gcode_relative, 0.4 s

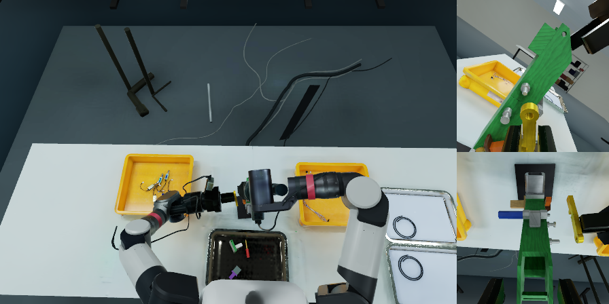R 378 -12 315, 35 3 -94, -10 100 0, 45. L 381 66 212, 15 -99 9, -82 -7 57, 11. Camera 30 56 1309, 45 3 -89, 3 -100 -2

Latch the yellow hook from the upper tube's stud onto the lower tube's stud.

T1 G91 G1 X-0.3 Y0.1 Z0.0 A0.0 B0.1 C0.0 S45.4
T2 G91 G1 X3.0 Y-12.7 Z0.4 A-0.1 B0.1 C0.2 S0.0
